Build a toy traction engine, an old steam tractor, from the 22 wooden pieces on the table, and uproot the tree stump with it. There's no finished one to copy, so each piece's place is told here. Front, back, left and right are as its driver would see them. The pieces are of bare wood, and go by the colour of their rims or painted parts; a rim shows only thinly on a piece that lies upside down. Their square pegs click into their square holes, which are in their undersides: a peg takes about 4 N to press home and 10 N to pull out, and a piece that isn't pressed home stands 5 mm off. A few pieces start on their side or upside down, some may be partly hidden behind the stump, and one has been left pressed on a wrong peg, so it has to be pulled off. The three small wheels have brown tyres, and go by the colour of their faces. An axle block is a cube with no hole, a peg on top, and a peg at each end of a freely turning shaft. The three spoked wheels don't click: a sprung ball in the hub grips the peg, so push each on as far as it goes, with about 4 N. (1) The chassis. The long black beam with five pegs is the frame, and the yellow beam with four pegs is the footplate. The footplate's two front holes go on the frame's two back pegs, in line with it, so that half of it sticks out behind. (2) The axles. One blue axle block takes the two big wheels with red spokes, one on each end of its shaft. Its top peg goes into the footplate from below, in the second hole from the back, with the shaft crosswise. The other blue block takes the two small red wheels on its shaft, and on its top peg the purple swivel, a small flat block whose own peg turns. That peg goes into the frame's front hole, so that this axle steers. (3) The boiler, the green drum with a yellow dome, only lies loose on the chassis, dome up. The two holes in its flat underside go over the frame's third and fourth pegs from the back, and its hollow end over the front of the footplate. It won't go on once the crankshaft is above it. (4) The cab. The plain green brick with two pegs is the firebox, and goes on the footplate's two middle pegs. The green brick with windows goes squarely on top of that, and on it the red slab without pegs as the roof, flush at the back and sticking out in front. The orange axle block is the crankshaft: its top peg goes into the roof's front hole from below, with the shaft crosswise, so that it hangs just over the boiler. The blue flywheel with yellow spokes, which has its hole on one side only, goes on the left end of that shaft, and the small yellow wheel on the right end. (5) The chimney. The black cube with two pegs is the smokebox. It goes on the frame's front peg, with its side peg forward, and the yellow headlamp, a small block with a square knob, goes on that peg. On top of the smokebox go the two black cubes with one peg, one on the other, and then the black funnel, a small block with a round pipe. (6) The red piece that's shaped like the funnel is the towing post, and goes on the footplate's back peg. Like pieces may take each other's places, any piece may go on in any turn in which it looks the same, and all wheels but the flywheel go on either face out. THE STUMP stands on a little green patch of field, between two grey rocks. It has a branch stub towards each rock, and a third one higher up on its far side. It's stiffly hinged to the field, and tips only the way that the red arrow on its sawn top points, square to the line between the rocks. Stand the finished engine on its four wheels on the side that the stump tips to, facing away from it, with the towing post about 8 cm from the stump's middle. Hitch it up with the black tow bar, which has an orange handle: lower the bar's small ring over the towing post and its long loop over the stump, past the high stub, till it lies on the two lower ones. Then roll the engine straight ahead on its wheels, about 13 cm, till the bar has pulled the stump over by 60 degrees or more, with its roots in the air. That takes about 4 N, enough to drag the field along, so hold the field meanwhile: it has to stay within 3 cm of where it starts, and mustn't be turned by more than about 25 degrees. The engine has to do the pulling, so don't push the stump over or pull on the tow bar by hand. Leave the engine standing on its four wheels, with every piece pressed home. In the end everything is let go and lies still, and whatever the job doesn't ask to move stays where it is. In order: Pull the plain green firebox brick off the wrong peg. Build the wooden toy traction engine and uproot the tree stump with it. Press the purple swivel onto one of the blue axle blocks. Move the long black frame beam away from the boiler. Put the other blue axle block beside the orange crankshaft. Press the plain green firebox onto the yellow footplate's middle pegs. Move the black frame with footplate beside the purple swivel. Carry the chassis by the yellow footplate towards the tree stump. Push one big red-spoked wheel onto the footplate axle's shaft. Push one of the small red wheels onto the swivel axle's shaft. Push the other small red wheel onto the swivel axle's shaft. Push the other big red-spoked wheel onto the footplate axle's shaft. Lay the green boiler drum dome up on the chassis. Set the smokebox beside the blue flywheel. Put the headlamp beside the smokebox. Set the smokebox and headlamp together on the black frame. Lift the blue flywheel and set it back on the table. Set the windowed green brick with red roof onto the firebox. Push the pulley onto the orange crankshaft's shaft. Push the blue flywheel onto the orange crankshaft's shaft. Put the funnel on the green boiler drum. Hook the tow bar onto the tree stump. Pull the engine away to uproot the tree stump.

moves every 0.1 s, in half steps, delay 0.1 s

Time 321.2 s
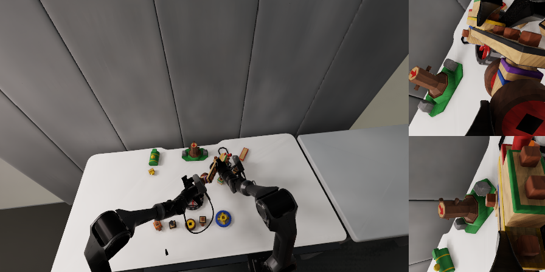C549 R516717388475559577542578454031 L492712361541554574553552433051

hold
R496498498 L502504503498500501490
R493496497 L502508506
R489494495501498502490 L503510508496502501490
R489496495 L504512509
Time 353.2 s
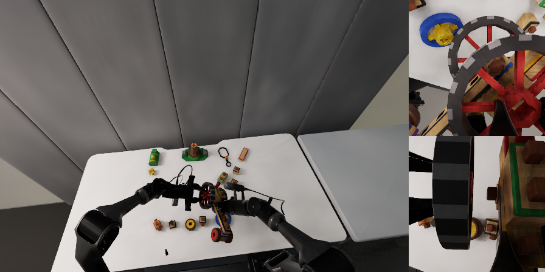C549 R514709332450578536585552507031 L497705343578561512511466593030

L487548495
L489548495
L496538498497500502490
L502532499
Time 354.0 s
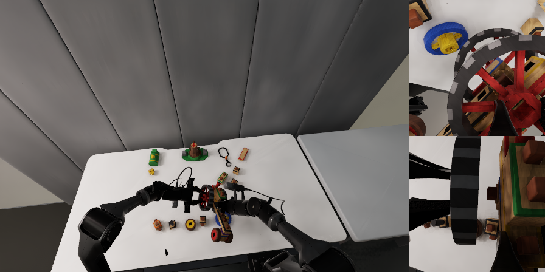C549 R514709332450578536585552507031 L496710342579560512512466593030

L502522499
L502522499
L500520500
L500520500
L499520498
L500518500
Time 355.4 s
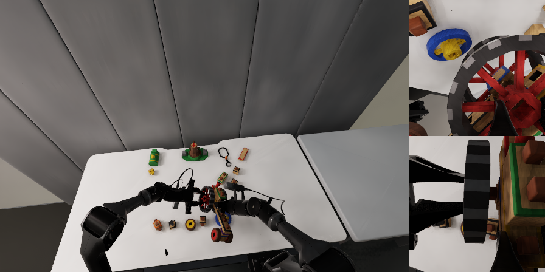C549 R514709332450578536585552507031 L497713342578561512512467594030

hold
L493498500
L486496500500500497490
L486494500
L487492499
L497490500
L504488499
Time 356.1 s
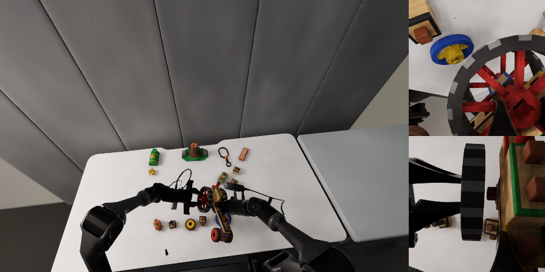C549 R514709332450578536585552507031 L495714342578562512512467594030

L506488501
L507490500
L508492501
L510492500
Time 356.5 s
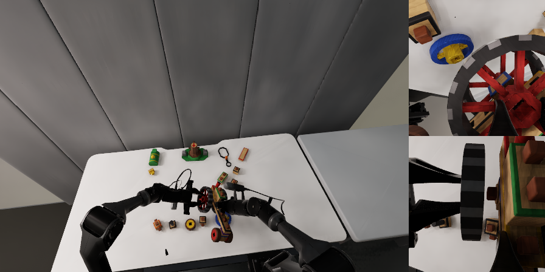C549 R514709332450578536585552507031 L495714342578561512511467594030

L510494500
L511496502
L508496504
L505496504
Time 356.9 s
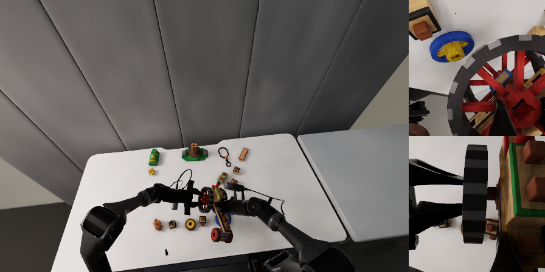C549 R514709332450578536585552507031 L496714342578561511512468594030

L505494507
L505494507
L505492507
L503494505
L504496502
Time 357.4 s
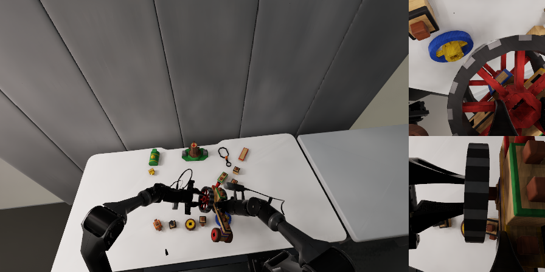C549 R514709332450578536585552507031 L496714342579561512512467594030

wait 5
L502500499
hold
L503502500
hold
hold
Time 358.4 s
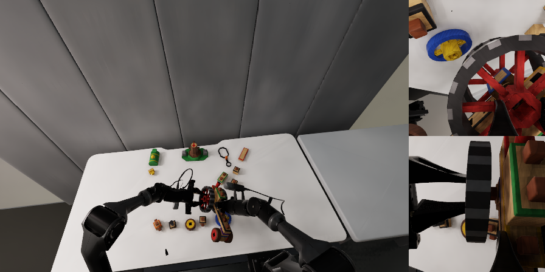C549 R514709332450578536585552507031 L497714342579560512512467594030

hold
L502500499
L503500500
hold
L501502502
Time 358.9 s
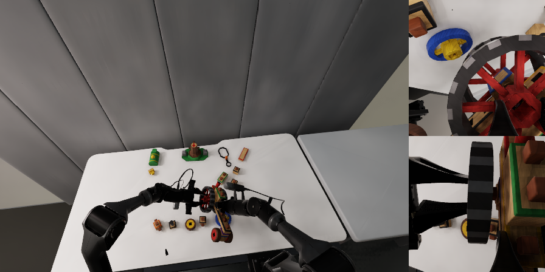C549 R514709332450578536585552507031 L497714342579560511512467594030

L501504502
L504504502
L506504501
L504504499
hold
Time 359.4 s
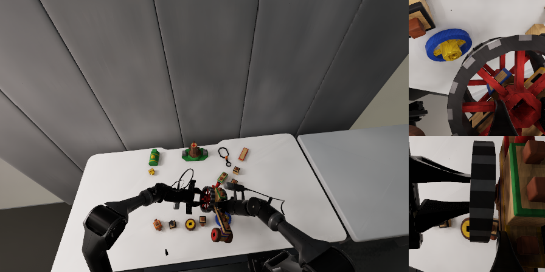C549 R514709332450579536585552507031 L498714342579560512511467594030

hold
hold
hold
R494494499501498502490 L508504497
R489488498500498503490 L513506493498500501490
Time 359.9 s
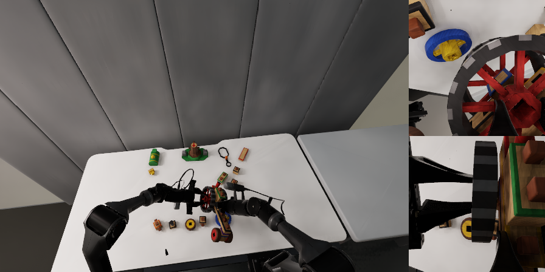C549 R514709332450579536585552507031 L498715342579560512511467594030

R486484500501496504490 L519508492496502501490
R483480500502496506490 L522510489
R483480500503494505490 L519508489
R483482500503496505490 L512506489
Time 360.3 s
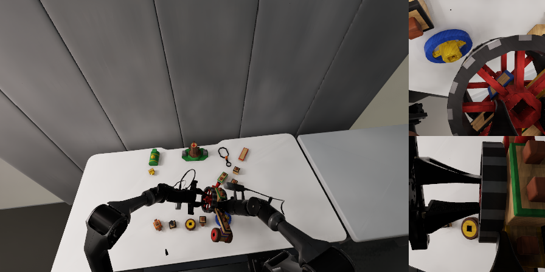C549 R514709332450579536585552506031 L499715342578561512512467594030

R483482500503496505490 L512504489
R483482500503496505490 L512504489
R483482500503496505490 L512504489
R483482500503496505490 L512504489
R486482500503496505490 L512504489
R486484500502496503490 L512504489
R486484500502496503490 L510504490
R486484500502496503490 L510504490
R486484500502496503490 L512504489
R486484500502496503490 L512504489
R486484500503496505490 L510504490
R486484500503496505490 L512504489
R486484500502496503490 L512504489
R486484500502496503490 L512504489
R494494499501498502490 L502500496497500500490
R503504500499498498490 L494498502499498498490
L494498502499498498514
L496498501499500498512
L496500501499500498510
L494500499
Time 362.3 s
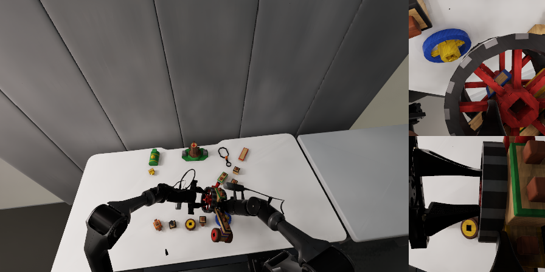C549 R514709332450579536585551507031 L499715343579561512511467594041

L494500499
L496500498
L496500498
L496502498
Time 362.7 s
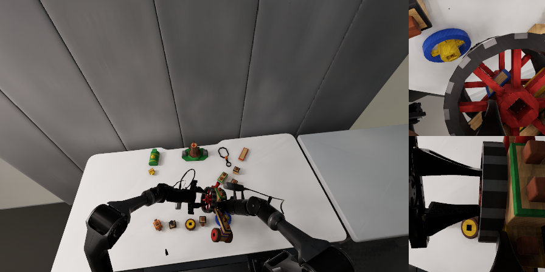C549 R514709332449579535585552507031 L499715343579560512511467594041

L496502498
hold
hold
hold
